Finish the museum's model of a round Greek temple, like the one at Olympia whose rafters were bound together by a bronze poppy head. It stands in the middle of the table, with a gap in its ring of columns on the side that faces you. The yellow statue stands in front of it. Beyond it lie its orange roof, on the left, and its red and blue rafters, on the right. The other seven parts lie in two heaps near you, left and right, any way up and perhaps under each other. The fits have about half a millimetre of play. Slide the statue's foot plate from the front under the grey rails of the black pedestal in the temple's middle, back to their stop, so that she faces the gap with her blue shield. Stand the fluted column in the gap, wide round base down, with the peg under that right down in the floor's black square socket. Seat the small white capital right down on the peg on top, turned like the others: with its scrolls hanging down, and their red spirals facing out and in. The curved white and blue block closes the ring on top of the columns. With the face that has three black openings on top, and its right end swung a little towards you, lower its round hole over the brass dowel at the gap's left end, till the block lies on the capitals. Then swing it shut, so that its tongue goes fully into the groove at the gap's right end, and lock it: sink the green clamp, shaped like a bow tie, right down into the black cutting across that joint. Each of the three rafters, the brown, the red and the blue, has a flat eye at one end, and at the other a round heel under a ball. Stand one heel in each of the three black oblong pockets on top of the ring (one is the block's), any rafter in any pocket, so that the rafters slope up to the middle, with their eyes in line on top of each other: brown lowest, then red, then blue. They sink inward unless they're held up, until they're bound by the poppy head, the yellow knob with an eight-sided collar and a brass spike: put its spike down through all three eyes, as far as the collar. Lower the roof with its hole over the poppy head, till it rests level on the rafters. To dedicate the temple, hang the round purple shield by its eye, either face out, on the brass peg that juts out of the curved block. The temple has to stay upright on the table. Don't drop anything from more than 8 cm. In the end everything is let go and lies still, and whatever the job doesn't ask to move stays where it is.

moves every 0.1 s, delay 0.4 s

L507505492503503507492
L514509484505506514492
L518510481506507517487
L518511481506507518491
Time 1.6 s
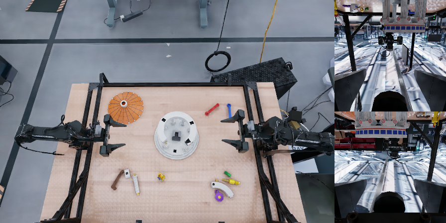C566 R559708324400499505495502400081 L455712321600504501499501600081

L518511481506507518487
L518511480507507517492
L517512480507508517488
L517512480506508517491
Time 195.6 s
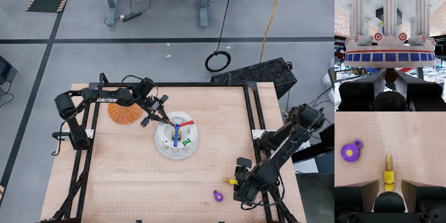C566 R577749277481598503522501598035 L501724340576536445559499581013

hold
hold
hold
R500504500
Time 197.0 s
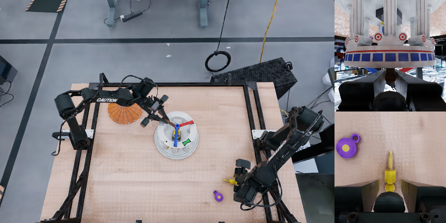C566 R577755276482598503520501598035 L501724340576536445559499581013

R499505500
R499505500
R499505500
R499505500
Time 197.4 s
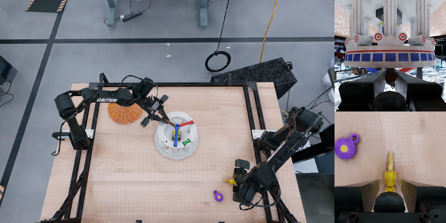C566 R577756276482598503520501598035 L501724340576536445559499581013

R499505500
R499505500
R498503500
hold
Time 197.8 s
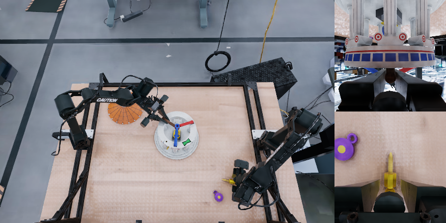C566 R577758276482598503520501598035 L501724340576536445559499581013

hold
R501501500500501500465
R500500500500501500465
R500500500500500500477
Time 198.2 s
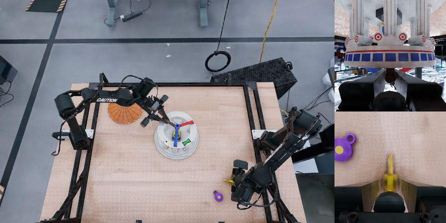C566 R576760277482598503520501598035 L501724340576536445559499581013

R500500500500500500481
R500500500500500500481
R500500499500500500481
hold
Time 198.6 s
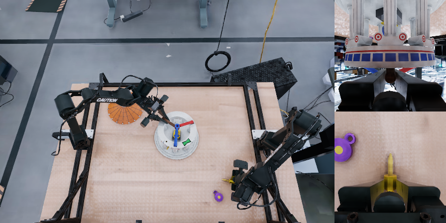C566 R576760277482598503520501598020 L501724340576536445559499581013

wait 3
R500494501
R499488500
R500485500499501500490
R500485500
R499484500
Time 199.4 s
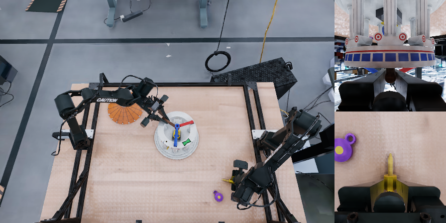C566 R576759276482598503520501598020 L501724340576536445559499581013

R500490500
R498490501498503499490
R496488503496505499490
R495486504496506499490
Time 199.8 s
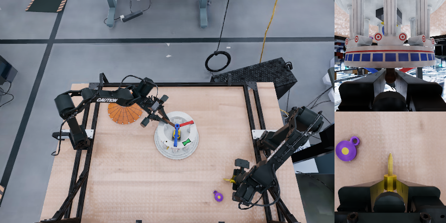C566 R576753277482598503521501598020 L501724340576536445559499581013

R495486504496506499490
R495486504496507499490
R497491502497504499490
R496493503496505499490
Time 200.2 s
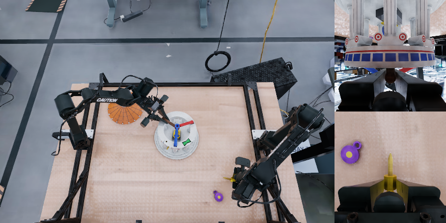C566 R575749278483599500526504596020 L501724340576536445559499581013

R494493506494509498490
R491490507493511497490
R494493504495507498490
R494494505495507498490
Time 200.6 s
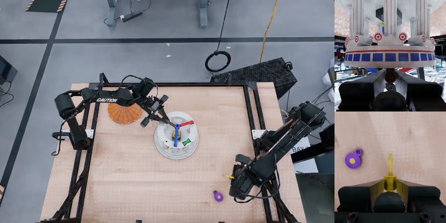C566 R574745279484599496533509594020 L501724340576536445559499581013

R493492506494509498490
R491491507493511498490
R494494504495507499490
R494494504495507499490
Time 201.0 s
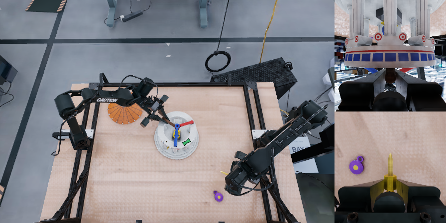C566 R571742281486599491544515588020 L501724340576536445559499581013

R493492506494509498490
R491490507492511498490
R495494504495507499490
R494494504495506499490
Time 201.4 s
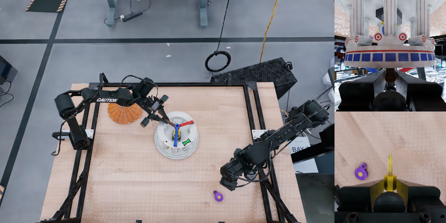C566 R568739284487598484555520581020 L501724340576536445559499581013

R492493506494508498490
R490491508493511498490
R494493505495507499490
R494493504495507499490
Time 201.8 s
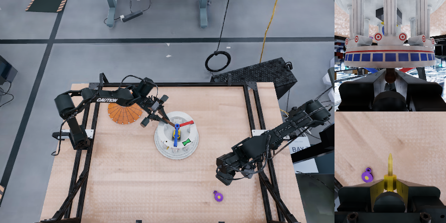C566 R565736286487597478565525572020 L501724340576536445559499581013

R493492506493508499490
R491490507492510499490
R493493505495507499490
R493493505495507499490
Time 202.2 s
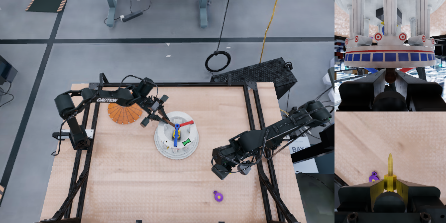C566 R562733288486595472573529562020 L501724340576536445559499581013

R492492506493508499490
R491492508492510499490
R493493505495507499490
R493493505495507499490
